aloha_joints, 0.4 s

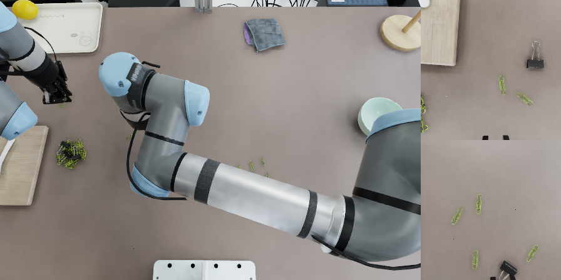R joints 26 -20 55 -84 106 119, 458 146 72, 0 -1 -100, -73 -68 0, 18. L joints -54 -114 -85 -104 -126 -140, 573 403 81, 0 0 -100, 100 4 0, 18. Camera 181 -11 785, 34 -1 -94, -1 -100 1
[-0.934, -1.984, -1.477, -1.814, -2.194, -2.452, 0.21, 0.449, -0.350, 0.960, -1.461, 1.858, 2.071, 0.21]

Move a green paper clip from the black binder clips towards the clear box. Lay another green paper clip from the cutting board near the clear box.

[-0.961, -1.975, -1.392, -1.895, -2.209, -2.570, 0.20, 0.436, -0.210, 0.692, -1.327, 1.850, 2.194, 0.20]
